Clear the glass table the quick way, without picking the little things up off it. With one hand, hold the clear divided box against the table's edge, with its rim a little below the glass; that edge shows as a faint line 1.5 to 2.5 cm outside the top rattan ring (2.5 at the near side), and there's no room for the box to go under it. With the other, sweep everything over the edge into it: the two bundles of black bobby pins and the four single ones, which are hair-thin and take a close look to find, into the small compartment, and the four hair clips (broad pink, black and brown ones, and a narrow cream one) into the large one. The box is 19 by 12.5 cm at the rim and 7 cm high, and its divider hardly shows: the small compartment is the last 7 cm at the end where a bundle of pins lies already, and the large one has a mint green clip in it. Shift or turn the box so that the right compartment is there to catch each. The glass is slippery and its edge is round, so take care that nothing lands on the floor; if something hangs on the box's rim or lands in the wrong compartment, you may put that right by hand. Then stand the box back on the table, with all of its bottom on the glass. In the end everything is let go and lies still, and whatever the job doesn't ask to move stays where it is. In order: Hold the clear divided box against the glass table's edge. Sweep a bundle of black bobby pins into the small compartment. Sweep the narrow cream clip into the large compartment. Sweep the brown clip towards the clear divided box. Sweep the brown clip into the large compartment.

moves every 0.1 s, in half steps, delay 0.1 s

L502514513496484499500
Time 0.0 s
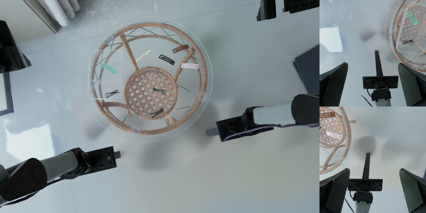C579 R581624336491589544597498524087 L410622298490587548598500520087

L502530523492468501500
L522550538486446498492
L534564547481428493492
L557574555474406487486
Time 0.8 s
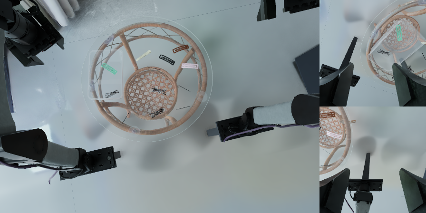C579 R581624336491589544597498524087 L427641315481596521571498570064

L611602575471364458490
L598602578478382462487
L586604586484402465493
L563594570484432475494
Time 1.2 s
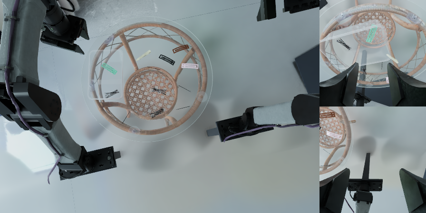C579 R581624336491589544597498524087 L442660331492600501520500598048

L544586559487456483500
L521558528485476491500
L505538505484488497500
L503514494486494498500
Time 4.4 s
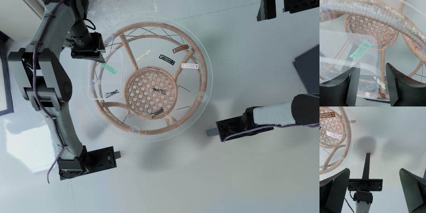C579 R581624336491589544597498524087 L447690334500598482497518598044

L501494508506504499500
L501490506506504499500
L501488506506502501500
L499488504
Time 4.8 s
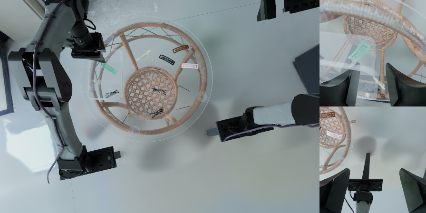C579 R581624336491589544597498524087 L447691334500599484498516599044

L500490502
L498494500
hold
hold
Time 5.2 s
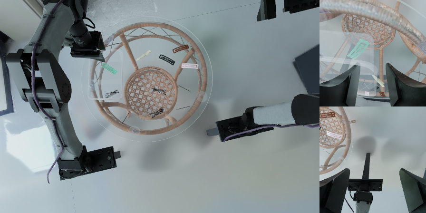C579 R581624336491589544597498524087 L447689335500599486498514599044

hold
hold
hold
L500500500500500500460
L500500500500500500460
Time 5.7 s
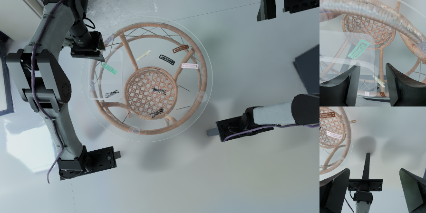C579 R581624336491589544597498524087 L447689335500599486498514599036

L500500500500500500473
hold
hold
hold
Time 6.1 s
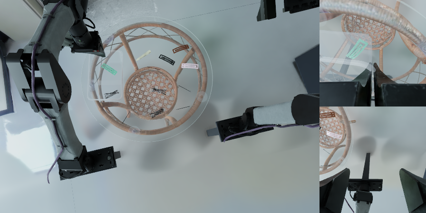C579 R581624336491589544597498524087 L447689335500599486498514599002

L499470494
L500438488
L511420482500514502499
L520406477501524504499
L551428462504546503499
L577460447503562505499
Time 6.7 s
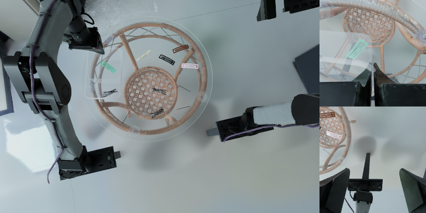C579 R581624336491589544597498524087 L449682335499599489504511599002

L603484421499578504499
L616500405497588504499
L619502399499592504499
L618498399504592503499
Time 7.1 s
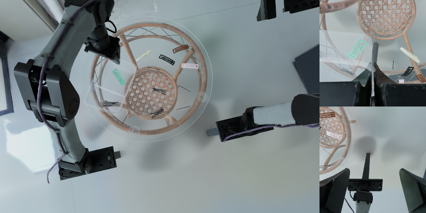C579 R581624336491589544597498524087 L467679321494599489542512590002

L610494394506590503499
L605494391506588501499
L598496383504588503499
L594498381504586503499
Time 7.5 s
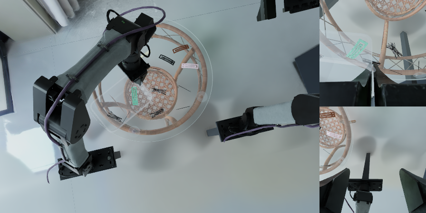C579 R581624336491589544597498524087 L490678298490599494583512555002

L587498375504586503499
L582498372504584503499
L574496369504584503499
L569496366504584503499
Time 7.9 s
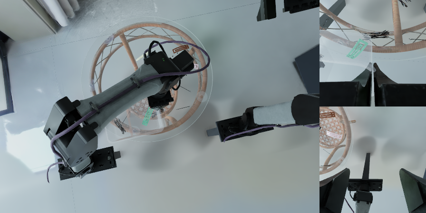C579 R581624336491589544597498524087 L504679278488599499598512517002

R491506505504506499500 L567500364504586503499
R482512509508514499500 L567504362503588505499
R458528509512520500500 L550502358503590509499
R440532506516526501500 L538500356502590513499
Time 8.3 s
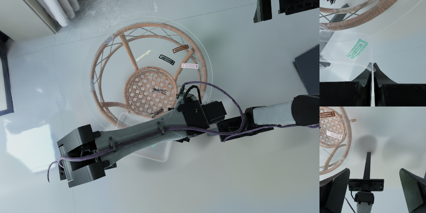C579 R578628337492591542597498522087 L517678248490599505593511464002

R414546501520530504495 L530504357503594515499
R398558502521536506495 L522510356505596517499
R384580504517540505493 L514510364507594516499
R377590509515542505500 L511510372508592512499
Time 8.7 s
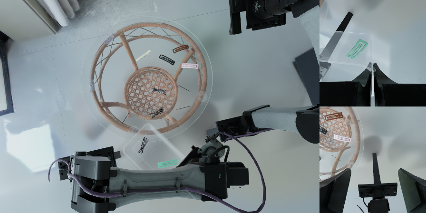C579 R564639333496590543599497517082 L522677224493599509568511427002

R377592509515544507494 L521522392508580503499
R377594509515544507500 L535536409507568495499
R377596505515544507494 L526580444508550499499
R376596500515542505500 L520620467508538499499
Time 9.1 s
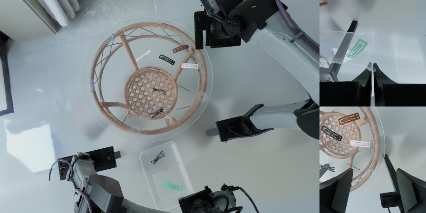C579 R544656329501590544600496505075 L523679203499599511532511406002

R367586503517542509495 L516650501508520501499
R363578506518540511500 L508666522509508504499
R367578505516538511495 L511648530508504501499
R367576507516534511500 L512626533508502499499
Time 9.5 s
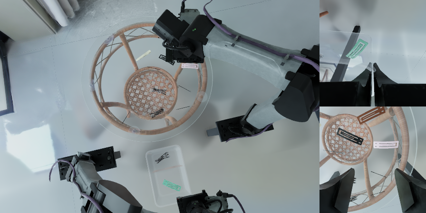C579 R523673325508589545600495492069 L522698201497599512521512403002

R389570509516526511500 L518574538505500495499
R412570505513520506500 L519536540506500491499
R455550502508512501500 L506528536505500497499
R480534500503508496500 L492528531504500503499
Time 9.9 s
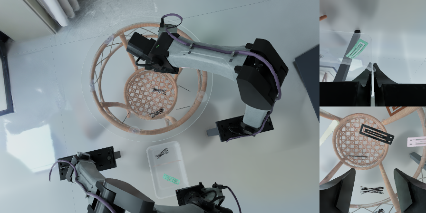C579 R507687323511588546598497483067 L522708205498599512522512403002

R493512503504504499500 L494520521
R497502506 L500514514
R497500506 L504508511
L505508509
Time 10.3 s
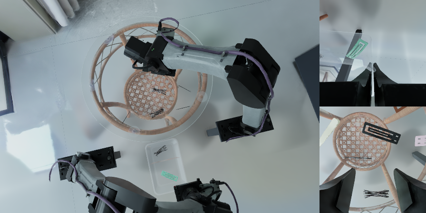C579 R506690323511588546598497481067 L521710207497599512522512403002

L503508509
L502508511
L502506511
L501506508
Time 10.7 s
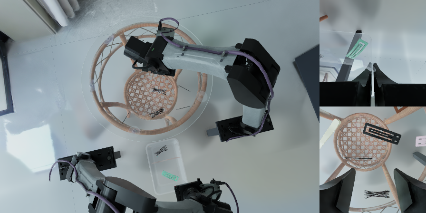C579 R506690324511588546598498480067 L521710207497599512522512403002

L501506506
L499506504
R498496502 L500506502
R500496500 L500506502
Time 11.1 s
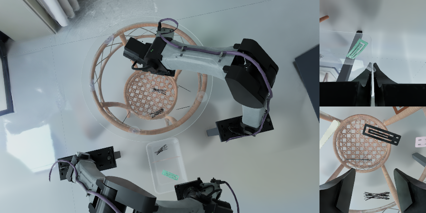C579 R506691324512587547598497480067 L522710208497599512522513403002

L500506502
L498506500
L500504500
L500502500
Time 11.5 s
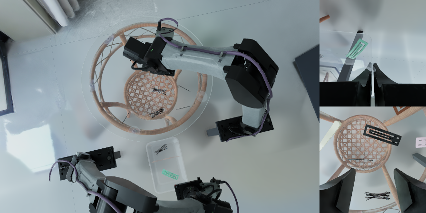C579 R505690324512587548598497480067 L521711208497599513522514403002

hold
hold
hold
R501508484496500501463
R502518468493500503463
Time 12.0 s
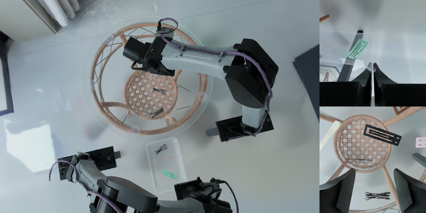C579 R505690324512587548598497480060 L521711208497599513522514403002

R502528456491500503478
R506538446489500504500
R503528460491500506500
R498516475492502509500
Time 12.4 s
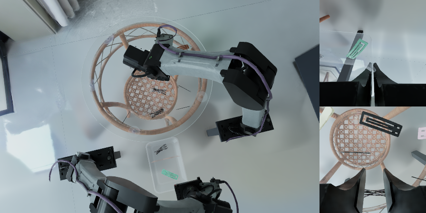C579 R506694318513588546598495481030 L521711208497599513522514403002

R496502489496502509500
R495500493497502508500
R499500494497500508500
R499500492497500506500
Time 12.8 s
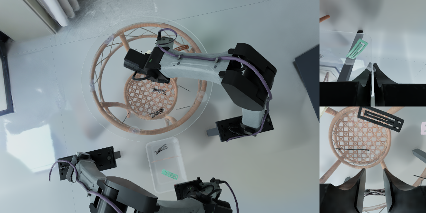C579 R506695317512589545598497481030 L521711208497599513522514403002

R499498494497500506500
R496492497
R497510491500504502500
R501532482502508498500
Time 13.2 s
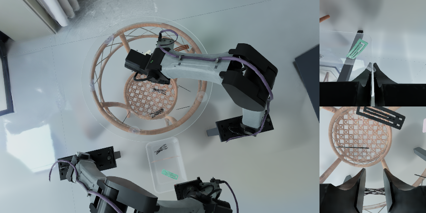C579 R506696316511589544598498480030 L521711208497599513522514403002

R503544472503508494500
R504548466505506493500
R511538459504504487500
R524530456504502480500
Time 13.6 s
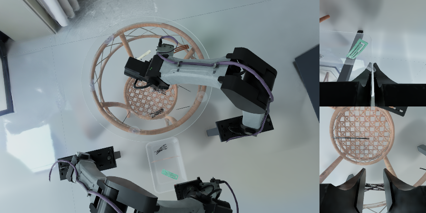C579 R504698312510589545598500478030 L521711208497599513522514403002

R502522441498484489500
R485514434497464495500
R485516422493452495500
R485518414491444496500
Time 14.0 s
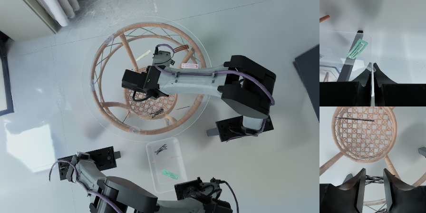C579 R502698305506587548599501486030 L521711208497599513522514403002

R506516418494464491500
R527516426497482485500
R531516430501494484500
R534514435501500484500
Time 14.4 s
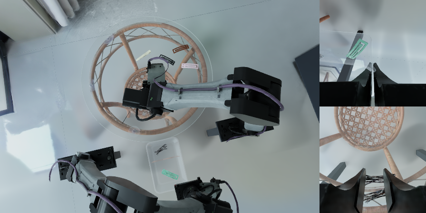C579 R500698293496588548600502505030 L521711208497599513522514403002

R539514432501496484500
R541514430501490484500
R545514421501486484500
R546514413499484484500
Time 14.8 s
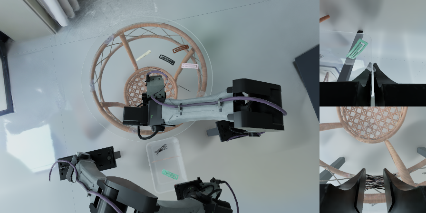C579 R500697280492587549599503511030 L521711208497599513522514403002

R545514398499488484500
R542514390500494486500
R548518381501498484500
R550520379499502484500
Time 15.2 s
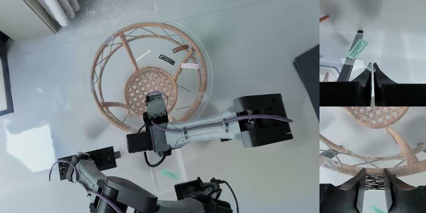C579 R502697264488587547598503520030 L521711208497599513522514403002

R541520416497500485500
R530518455496500487500
R524516490498502487500
R521514506502502486500
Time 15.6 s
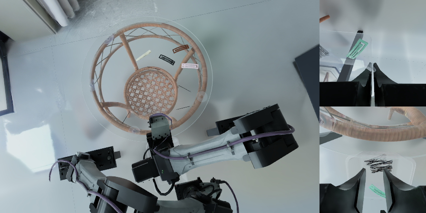C579 R504698248485589543597505523030 L521711208497599513522514403002

R521514510504502487500
R520514512504502487500
R520514512506502487500
R520514512506500487500
R520512512506500487500
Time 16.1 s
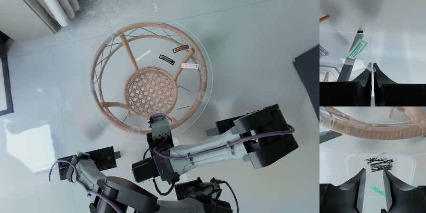C579 R505698248486590542597504523030 L521711208497599513522514403002

R516512511506500489500
R511508508503500492500
R503502505
hold
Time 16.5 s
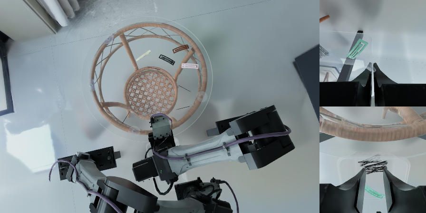C579 R507700249491589544597499523030 L521711208497599513522514403002

R498498502
R496498501
R496498501
R496498501
R496498501
R496498501
R496498501
R496498499
R496498499
R496498499
R497478508502498498500
R497458516503496496500
